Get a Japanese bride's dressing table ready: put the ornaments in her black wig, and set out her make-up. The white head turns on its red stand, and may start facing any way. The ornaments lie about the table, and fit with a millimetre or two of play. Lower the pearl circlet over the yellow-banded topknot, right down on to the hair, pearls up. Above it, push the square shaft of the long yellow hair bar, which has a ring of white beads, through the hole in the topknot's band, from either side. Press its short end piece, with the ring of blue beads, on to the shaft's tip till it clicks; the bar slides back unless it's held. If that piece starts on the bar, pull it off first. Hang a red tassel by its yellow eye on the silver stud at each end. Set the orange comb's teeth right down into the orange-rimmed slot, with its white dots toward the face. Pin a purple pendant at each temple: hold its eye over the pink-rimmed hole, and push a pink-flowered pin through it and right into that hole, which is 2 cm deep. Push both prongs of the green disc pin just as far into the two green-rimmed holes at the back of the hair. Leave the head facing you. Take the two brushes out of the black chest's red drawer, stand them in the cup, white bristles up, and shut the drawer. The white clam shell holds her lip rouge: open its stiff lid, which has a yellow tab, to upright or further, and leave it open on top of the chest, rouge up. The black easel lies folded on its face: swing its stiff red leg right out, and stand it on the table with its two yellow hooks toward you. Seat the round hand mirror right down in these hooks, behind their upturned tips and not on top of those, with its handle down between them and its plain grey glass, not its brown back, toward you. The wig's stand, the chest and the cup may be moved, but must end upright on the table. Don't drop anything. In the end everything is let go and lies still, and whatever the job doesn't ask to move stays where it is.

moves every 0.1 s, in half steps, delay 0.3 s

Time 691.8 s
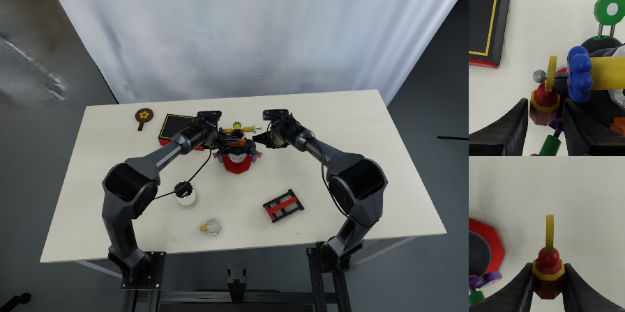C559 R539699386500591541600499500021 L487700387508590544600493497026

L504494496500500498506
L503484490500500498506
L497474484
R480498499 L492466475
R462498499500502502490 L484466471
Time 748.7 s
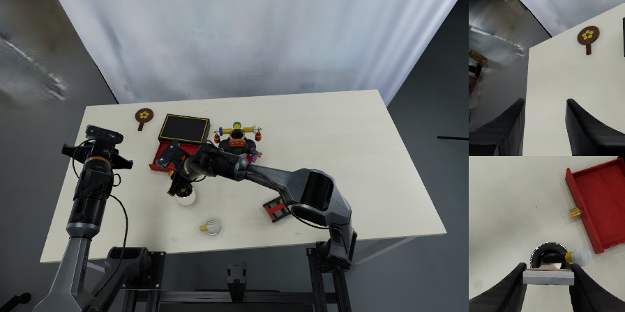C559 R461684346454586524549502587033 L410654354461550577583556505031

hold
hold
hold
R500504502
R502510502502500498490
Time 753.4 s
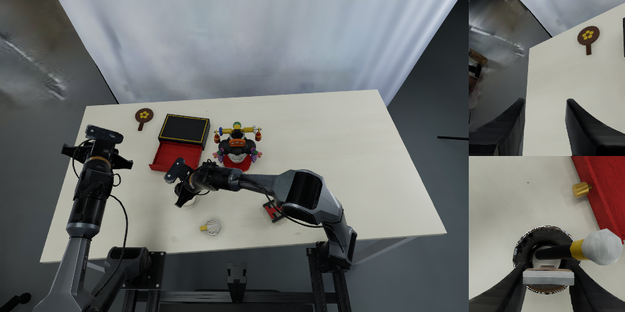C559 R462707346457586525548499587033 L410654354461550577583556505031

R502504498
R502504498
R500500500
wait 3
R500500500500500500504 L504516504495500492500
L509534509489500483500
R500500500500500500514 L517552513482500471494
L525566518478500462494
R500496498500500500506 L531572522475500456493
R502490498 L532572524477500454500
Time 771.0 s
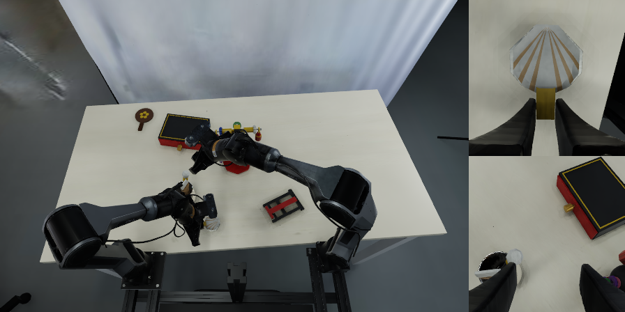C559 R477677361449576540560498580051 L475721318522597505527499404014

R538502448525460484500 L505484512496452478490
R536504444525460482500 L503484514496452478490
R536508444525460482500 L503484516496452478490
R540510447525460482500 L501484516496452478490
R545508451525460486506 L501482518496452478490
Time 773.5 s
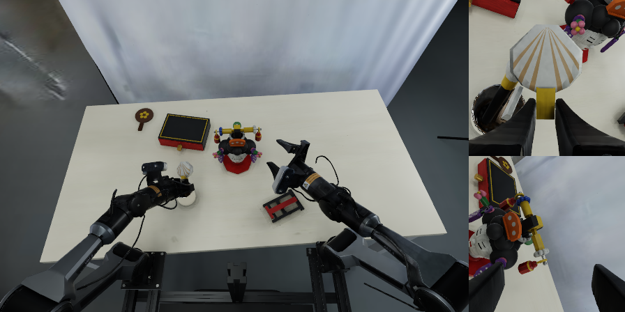C559 R535665358447522582535418545070 L462689346536566566591460489014

R540506535504522502507 L473448548515470479490
R528508524502516502500 L474448552514466471490
R517508513500510502500 L472450554512462465490
R508508505 L466456554510462465490
R504510500 L462460554508460464490
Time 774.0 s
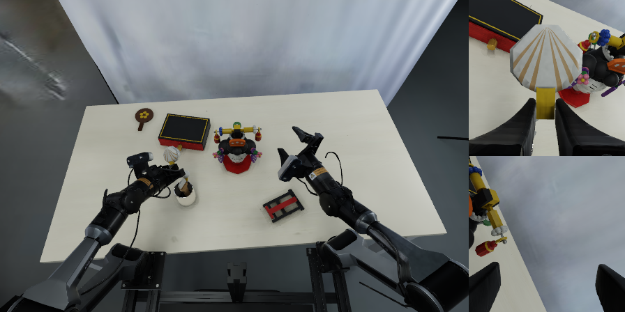C559 R544662367461514591544416531077 L455679354529554579587451502014

R502510500 L458462551508460464490
R502508500 L457462549508460464490
R500508498 L465454548512466471490
R500508498 L473446546516474475490
R500506498 L493428538521488487490
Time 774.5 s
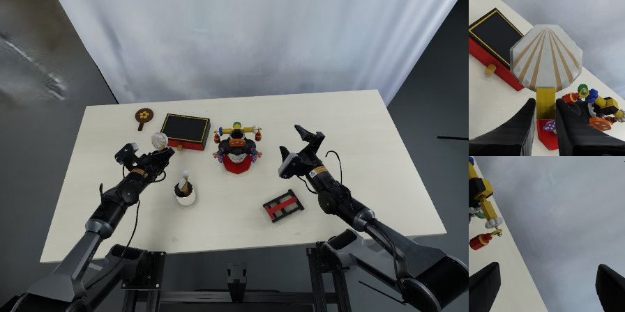C559 R545663368464515592544416531077 L450673362521546586572433518014

L512420531522500498490
L522422526522506503490
L529420518523512510490
L533420514523514514490
L535418512525516516490
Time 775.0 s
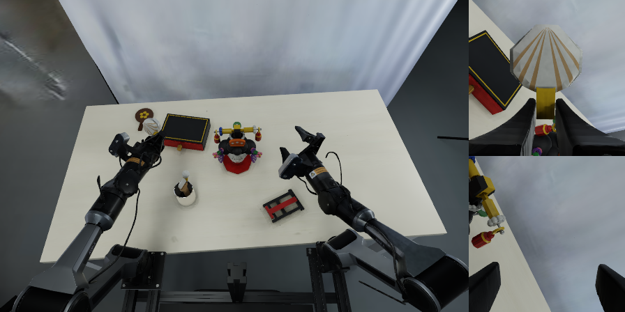C559 R545664368464515592545416532077 L448661369517535592561423518014

L525440510519512513490
L528442504519512513490
L532436502519512513490
L538424501521514513490
L526440500517510509490
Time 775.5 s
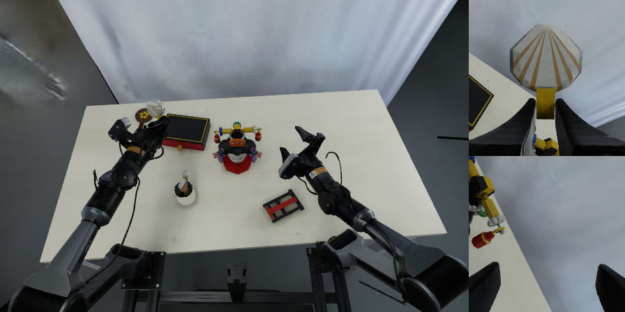C559 R545664368464515592545416532077 L455645371524522595567426500014

L526440498519510509490
L530434494521512511490
L535420490525514514490
L527438492519510509490
L525438490519510509490
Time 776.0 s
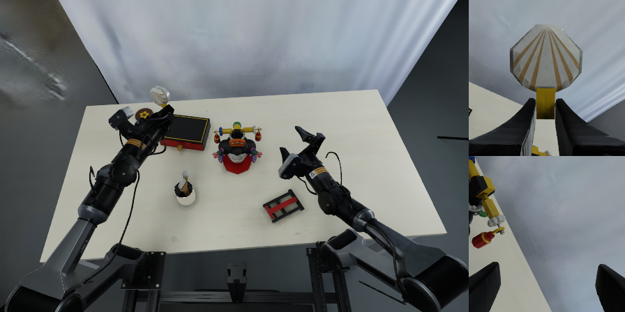C559 R545664368464515592545416532077 L460633370531513594571431486014

L527432484521512509490
L529424480523512510490
L523438486520510507490
L519446485518508505490
L517452485516506505490
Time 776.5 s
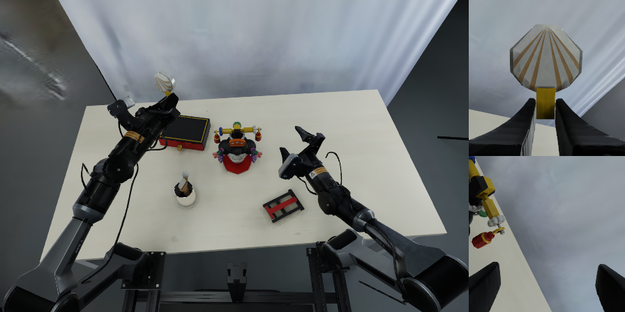C559 R545664368464515592545416532077 L466619368539502592574439471014

L515456485516506503490
L513460487514504503490
L511466489512504505490
L509468489510502503490
L507472490510502503490
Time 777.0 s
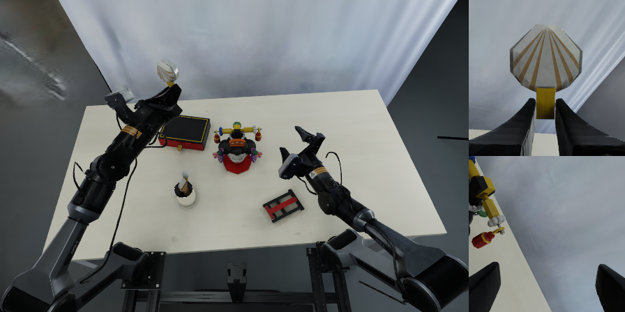C559 R545664368464515592545416532077 L470610365544494590574446460014

L507476492508502501490
L505476492508502501490
L507474490508502501490
L505480492508502501490
L502486496
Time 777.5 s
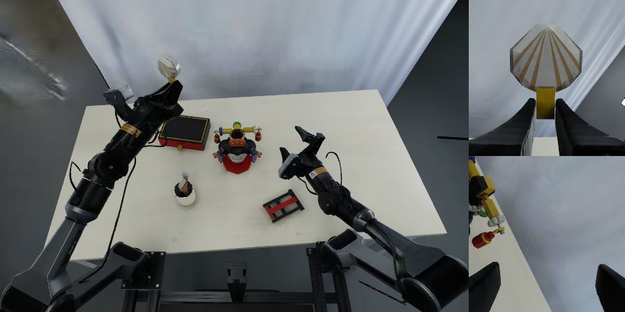C559 R545664368464515592545416532077 L471605363546491588574449456014

L500490498
L500490498
L498492500
L498492500
L498492500
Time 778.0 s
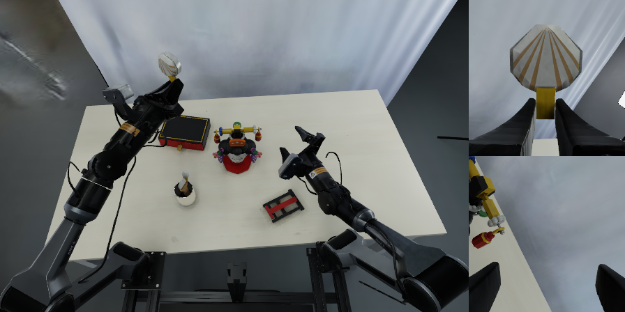C559 R545664368464515592545416532077 L472603362547489587574451454014

L498494500
L498496500
hold
hold
hold
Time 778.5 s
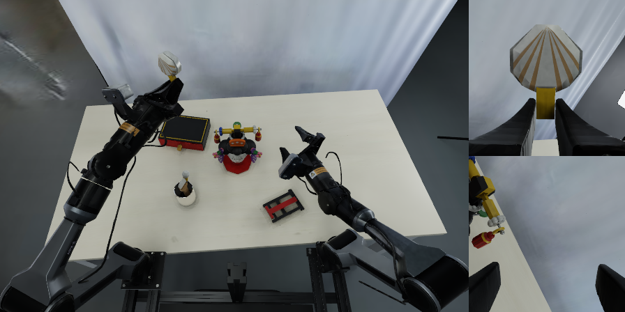C559 R545664368464515592545416532077 L472603362548488587574451453014

hold
hold
hold
L509474487508504503490
L516448473518506505490
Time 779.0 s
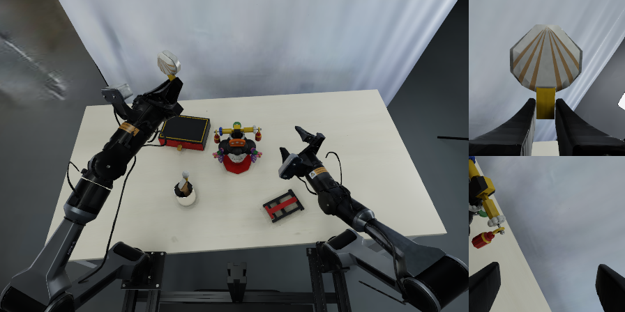C559 R545664368464515592545416532077 L472602362547488587574451453014

L521426463524508508490
L514444471520506507490
L510446469519506509490
L515444463521508509490
L519434455523510510490
L516454465516508507490
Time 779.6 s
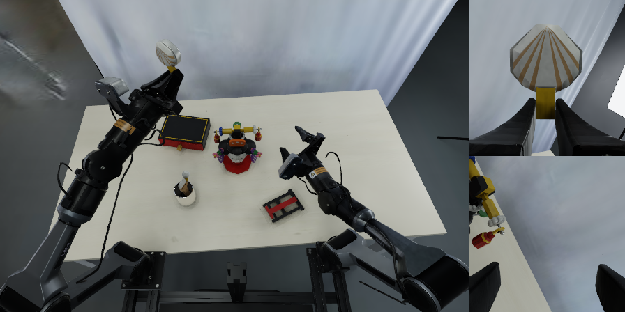C559 R545664368464515592545416532077 L475591357551479583573459445014

L524462472512510507490
L534466474510514507490
L550494499494520504490
L566528529478522502490
L573554545464524502490
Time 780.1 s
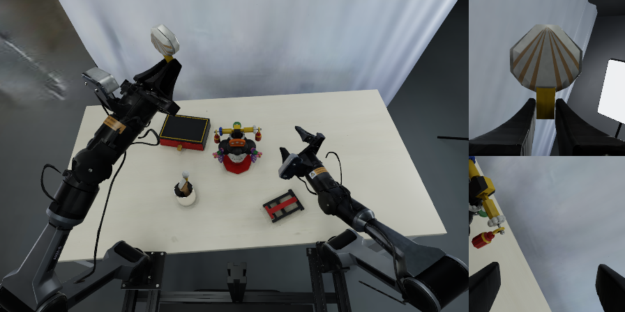C559 R545664368464515592545416532077 L478577349556467576570471435014

L578574555456524501490
L563566546464520502490
L559566542466518502490
L558560536466518500490
L550552531468516498490
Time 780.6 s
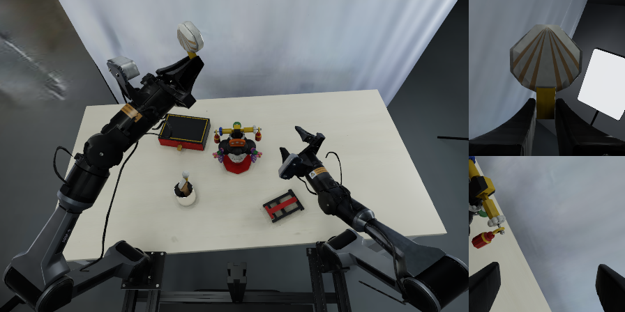C559 R545664368464515592545416532077 L488583354566478572561460432014

L554560532464516498490
L558566532462518497490
L550558525466516498490
L552564526464516498490
L557568524462516497490
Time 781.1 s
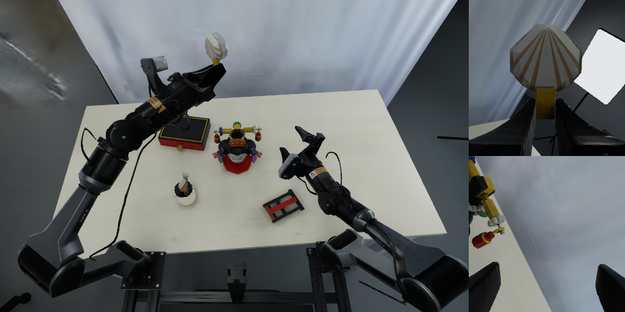C559 R545664368464515592545416532077 L498593361572492569554445436014

L549560519466514498490
L551566519464514500490
L553570520460514499490
L545560515466512500490
L547566513462512499490
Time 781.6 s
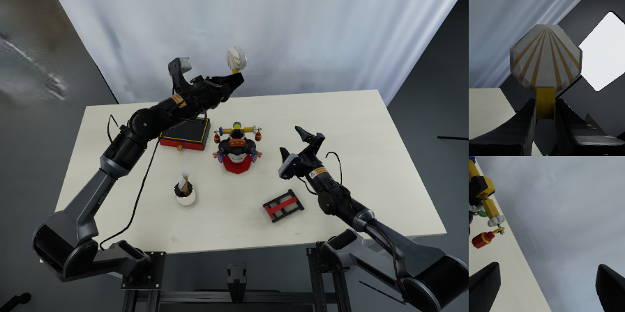C559 R545664368464515592545416532077 L507604366578505563548431446014

L549572513460512499490
L541562509466512500490
L543568509464512502490
L548572507460512501490
L540562505466510500490
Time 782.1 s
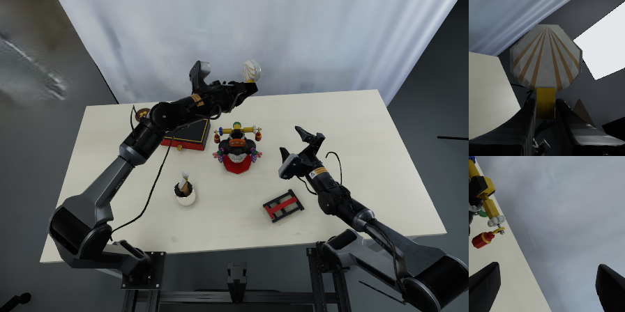C559 R545664368464515592545416532077 L516616370582517555544419461014

L540568503462510501490
L542574501460510501490
L536562498466508502490
L538570497462508501490
L540574495460510503490
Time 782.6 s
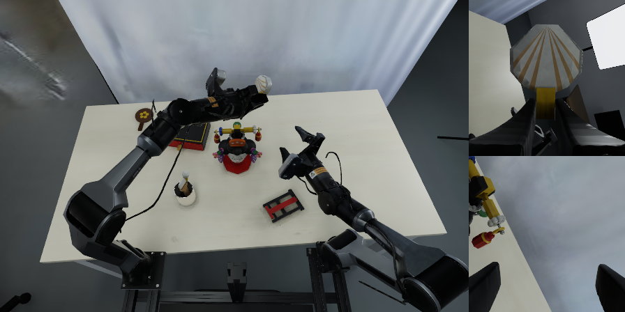C559 R545664368464515592545416532077 L524628372584529545542412478014

L532562494466508502490
L533568492462508503490
L535574490460508503490
L531562488466508502490
L527562486466506504490
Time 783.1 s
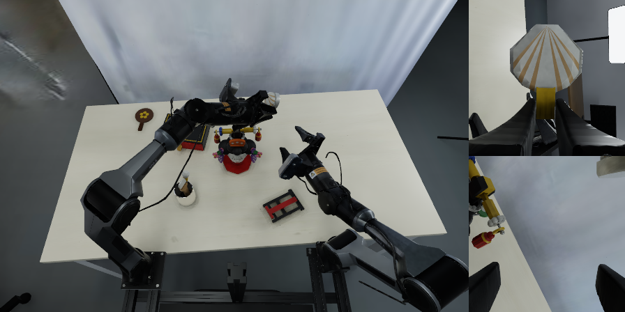C559 R545664368464515592545416532077 L531641372585539534542409498014

L525554486470506504490
L523548488470506504490
L519546487474506504490
L513534489480504503490
L509528489484504503490
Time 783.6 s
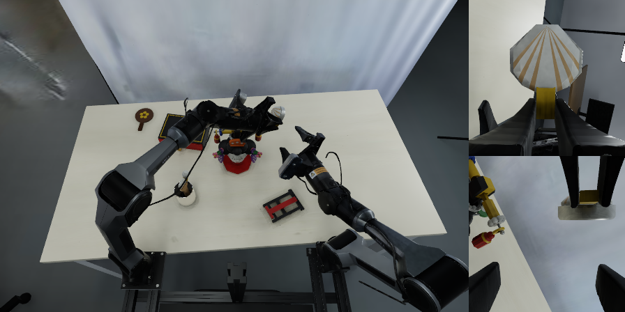C559 R545664368464515592545416532077 L536652371585547524544412517014

L509524489486504501490
L509524489486506501490
L509526489484506501490
L509526487484504503490
L509526489484504503490
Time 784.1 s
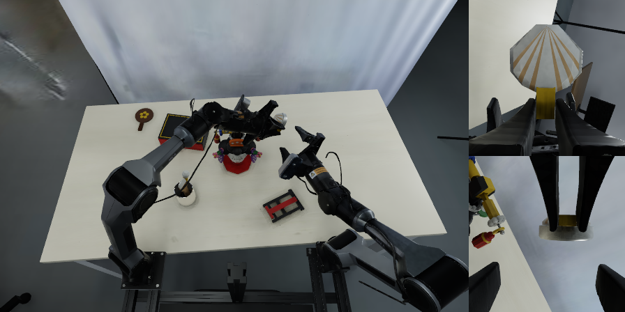C559 R545664368464515592545416532077 L538658371585550518545414525014

L509522489486504501490
L505518488490504501490
L503512490492504501490
L503510490494504502490
L503510490494504502490
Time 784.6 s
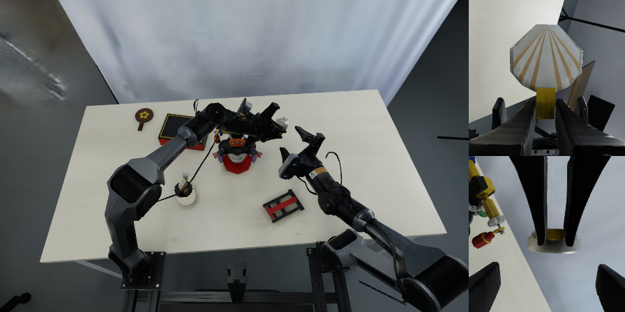C559 R545664368464515592545416532077 L540661370585551515545416530014

L501510490494504502490
L501508492496504502490
L500504494
hold
hold
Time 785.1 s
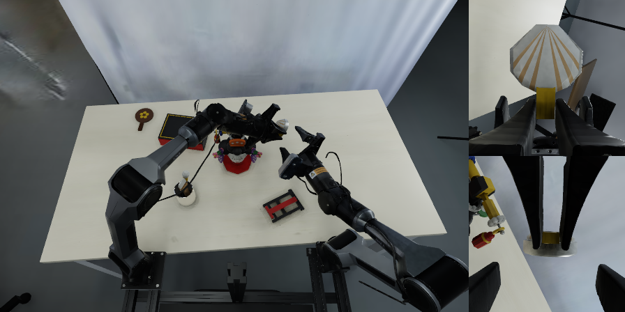C559 R545664368464515592545416532077 L540662369584552513546417531014

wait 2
R491502519502500502500
R486506533
R483500539506502504500
R488494527506502504500
R492486526506502504500
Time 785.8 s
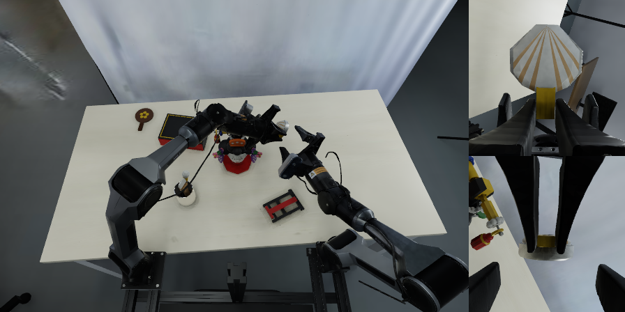C559 R544666369463515592545416532077 L540662369584552512547417531014

R490486523506502504500
R490488525504500504500
R493488520
R493488520
R495488522
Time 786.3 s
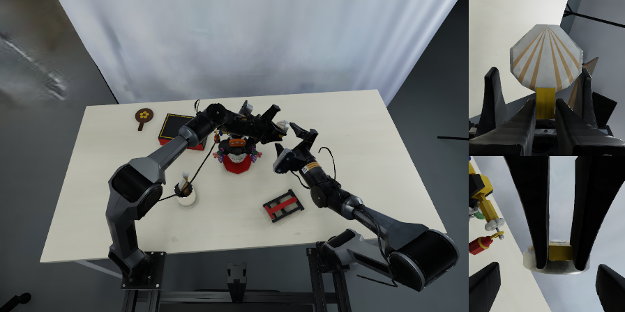C559 R542668374464515592546417531077 L540662369584552512547417531014

R497488522
R497488522
R499488516
R501488510
R503486508
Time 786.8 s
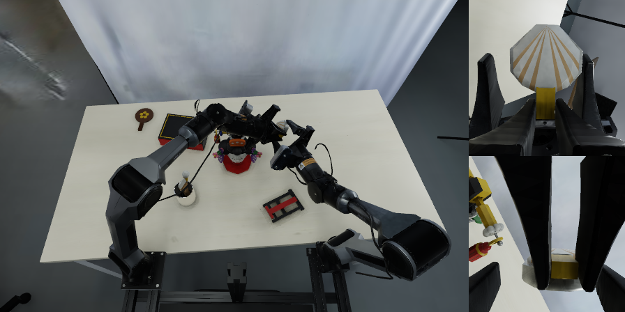C559 R540668377463515592546417532077 L540662369584552512547417531014

R503486508
R503486508504502502489
R504488506504502502489
R502490504504502500495
R502494502
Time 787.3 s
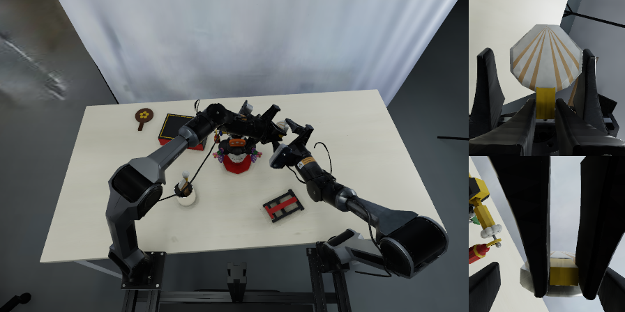C559 R540668378463514592546417531074 L540662369584552512547417531014

R502496502
hold
R500500500500500500477
R500502500500500500477
R500502500498500500488
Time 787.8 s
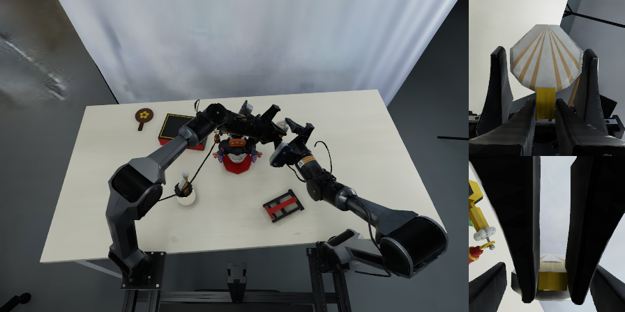C559 R540666378464513592546416530067 L540662369584552512547417531014

R500502500498500500488
R500502500500500500488
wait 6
L490498505500496500490
L481494511502494502490
L469490516504490502506
L460486521506486504500
L452486531508484507500
R506506502 L445484542510480507500
R510508503 L440488554512478507500
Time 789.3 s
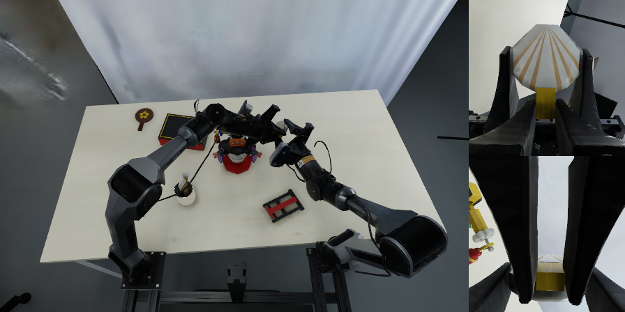C559 R539666378463512592546416529056 L539662369584552512547417531014

R510508501 L440490562512476507500
R508508501 L441494572514474507500
R508508501 L442498580514472507500
R506506498 L444502588516470507500
R504504498 L447504597516468507500
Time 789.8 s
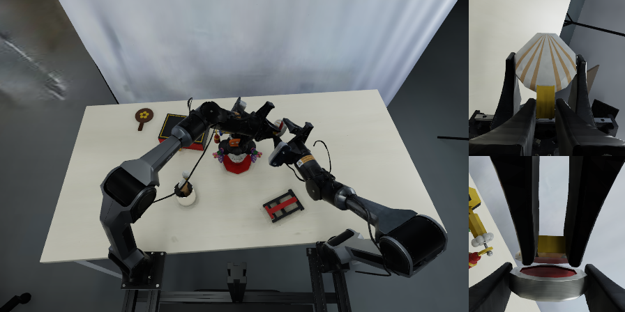C559 R539665379463511592547417529056 L534660371582554518548418531014

R504502496 L449506605518466507500
R500500496 L452510613520466507500
R498500494 L455512601518468505500
R493498491 L461516600516470505500
R491496491 L467518598516470505500
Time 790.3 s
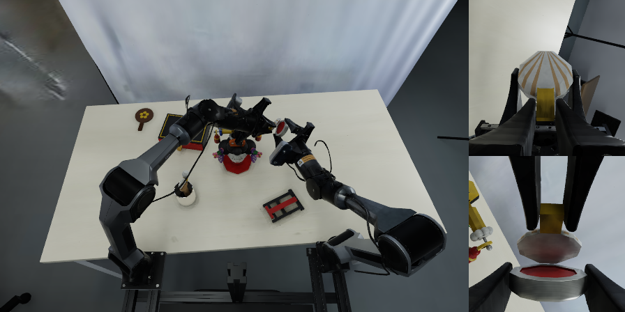C559 R541666380465512593548417529056 L532659375579556524548418531014

R491496491 L469520598516470505500
R487492491 L470520594516472503500
R483490491504494498490 L474518586514474503500
R481488491504492498490 L479516579512478503500
R481486491504492500490 L481516575512478501500
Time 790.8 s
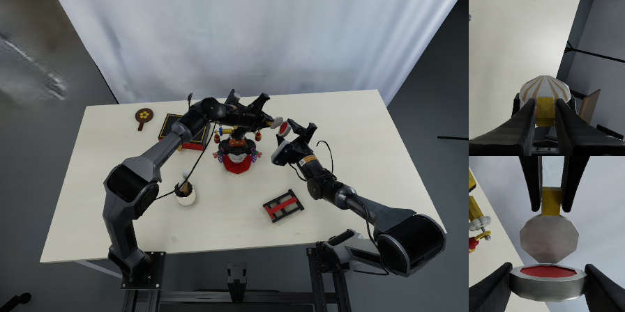C559 R543668380468514594548417529056 L531661382576557531549418531014

R479486491504492500490 L479514567512480501500
R477486490506490500490 L480514563510482501500
R475484490506490500490 L482514563510482501500
R475484490506490500490 L482512561510482501500
R475482490506490500490 L480510557510482501500
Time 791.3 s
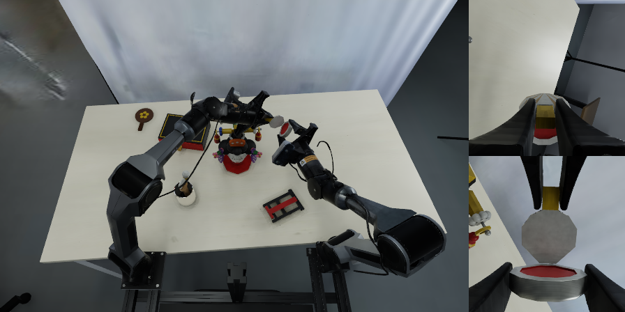C559 R544669380469515594548417529056 L531663387574557535549418531014

R475482490506490500490 L480508553510484501500
R475484490506490500490 L483508551510484501500
R475482490506490500490 L483508549510484501500
R475482490506490500490 L483508549508484501500
R475482490506490500490 L483508547508484501500
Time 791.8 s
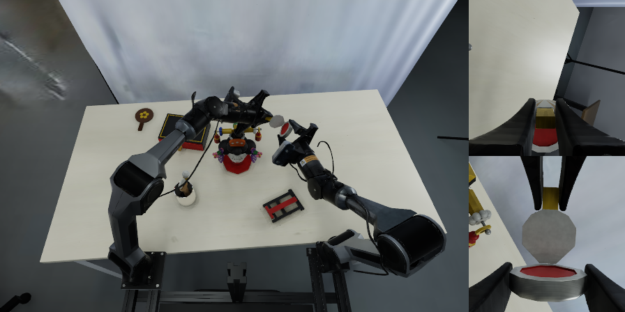C559 R544669380469515594548417529056 L531664388574558536549418531014

R475482490506490500490 L481506547510486499500
R475482490506490500490 L483506545510486499500
R475484490506490500490 L483508545508486501500
R475484490506490500490 L483508545508486501500
R475484490506490500490 L483508543508486499500
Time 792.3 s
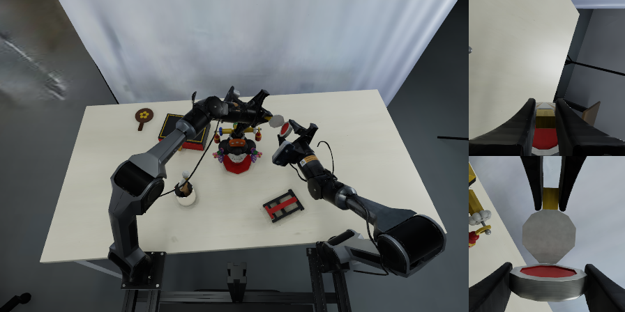C559 R544669380469515594548417529056 L530664389573557536549418531014

R475484490506490500490 L483506543508486499500
R475484490506490500490 L483510547508486501500
R475484490506490500490 L483512551508486501500
R475484490506490500490 L486512555508486501500
R475484490506490500490 L488516557508486501500
R475484490506490500490 L488514553508486499500
R475484490506490500490 L500500500500500500500
R474482492506490500490 L500500500
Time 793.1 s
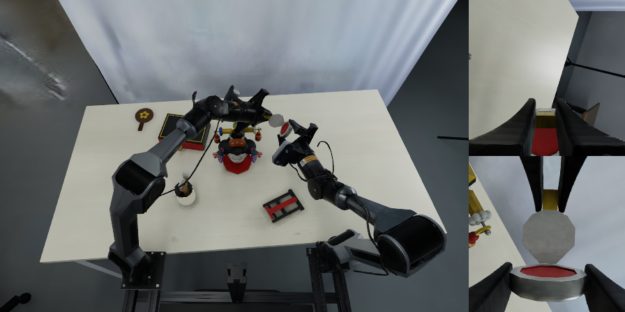C559 R544669380469515594548417529056 L530664391573557537548418531014

R474482492506490500490 L500502504
R478484493506492500490 L499502508
R482484495506494500490 L501502508
R482486495506494498490 L501502508
R484486495506494498490 L501502508
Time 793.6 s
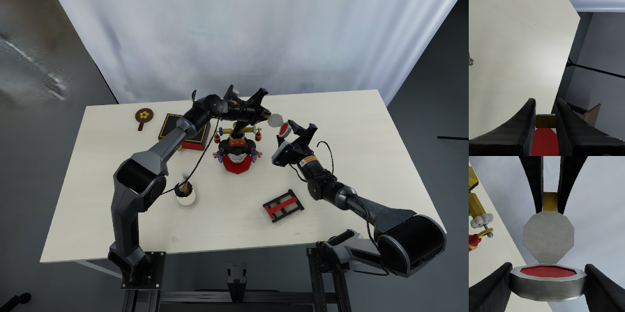C559 R543669380468515593548418530056 L530665391573558537549419532014

R484486495506494498490 L503502508504496498490
R484486495504494498490 L503502508
R484486495506494498490 L503502508
R484486495506494498490 L503502508
R484488495504494498490 L503504508
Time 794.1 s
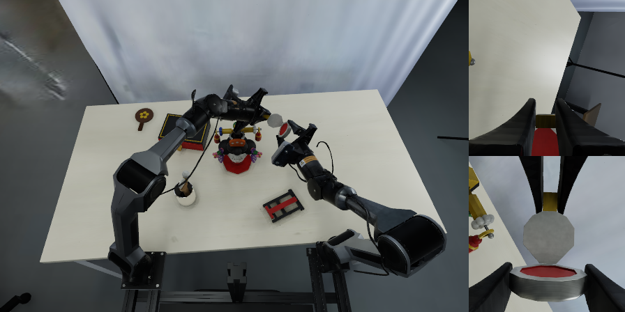C559 R543669380467515593548418530056 L529665391573558536549419532014

R484486495504494498490 L503504508
R484488495504494498490 L503504508
R484488495504494498514 L503504508
R484488497504494498505 L503506510
R486490497 L501506510
R504498506 L500506506
R512502507 L498504502
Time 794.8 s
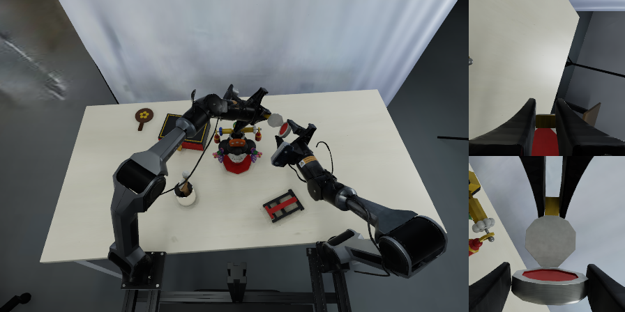C559 R541667379465514593547417530062 L530664392573557537549418531014

R512502507 L498504500
R510502507
R510500501498504502512
R510500495498504502512
R513500479498502502510
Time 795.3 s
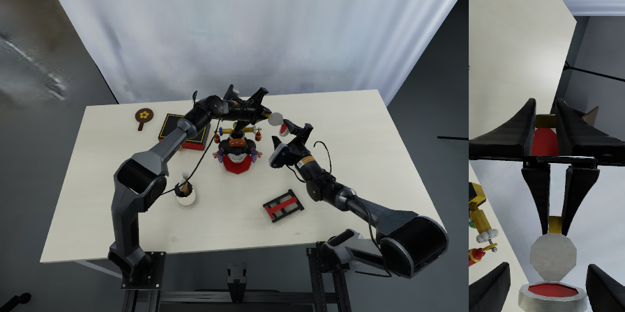C559 R539666378462513592545416530061 L530665393572557539548418531014

R516502469498502500505
R515510463
R512516471494500498500
R508518474494498498500
R506516476494498500500
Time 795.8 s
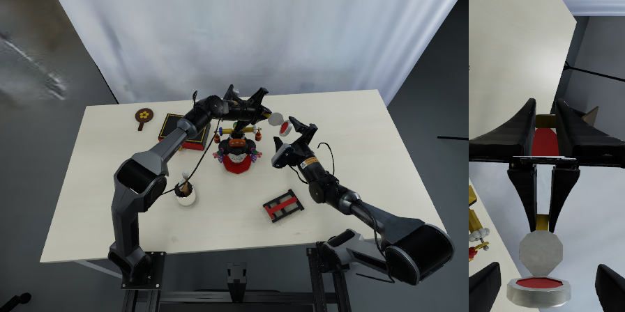C559 R542663376464510593547416527076 L530665393572557539548418531014

R506516474494498500500
R506516476494500498500
R506518476494500498500
R507518478494500498500
R505518484494498498500
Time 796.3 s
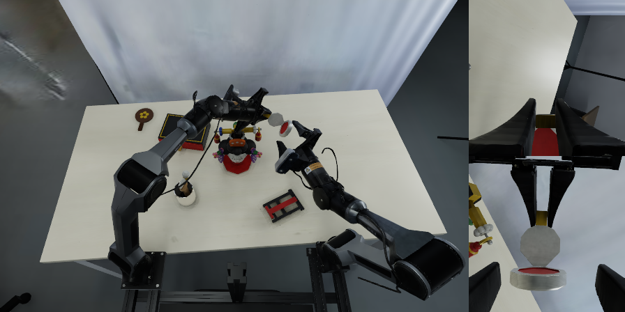C559 R543663372464510593547416527076 L530665393572557539548418531014

R501518488494498498500
R499518492494498500500
R501518492494498498500
R500518494494498500500
R498518494494498500500
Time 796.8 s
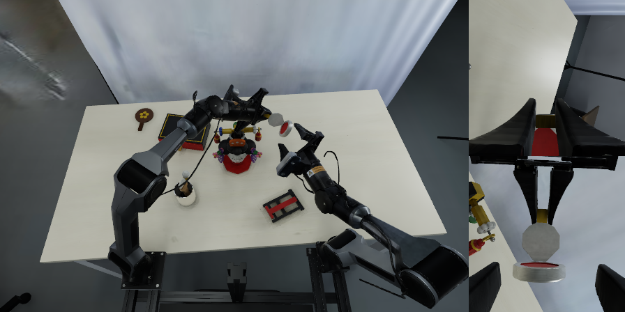C559 R544663369465510593547416527076 L530665392572557539548418531014

R500514494
R500508496
R500504498
hold
hold
